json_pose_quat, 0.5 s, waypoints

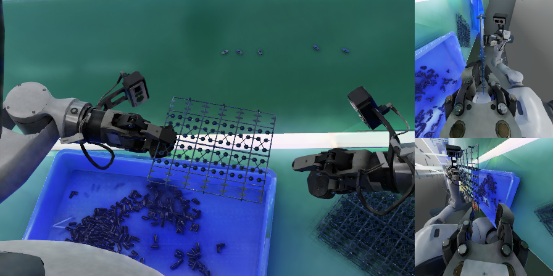R 354 -252 186, 24 85 -46, 0 -48 -88, 49. L 412 -26 195, -15 -98 -11, -2 -10 99, 5. Camera -3 -199 858, 53 14 -84, 7 -99 -12
{"right": {"position": [0.354, -0.252, 0.186], "rotation": [0.508, -0.853, 0.059, -0.103], "gripper": 0.049}, "left": {"position": [0.412, -0.026, 0.195], "rotation": [0.667, 0.741, -0.059, -0.047], "gripper": 0.005}}

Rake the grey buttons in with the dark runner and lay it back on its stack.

{"right": {"position": [0.379, -0.220, 0.179], "rotation": [0.709, -0.697, 0.075, -0.077], "gripper": 0.035}, "left": {"position": [0.415, -0.012, 0.192], "rotation": [0.685, 0.724, -0.056, -0.053], "gripper": 0.000}}
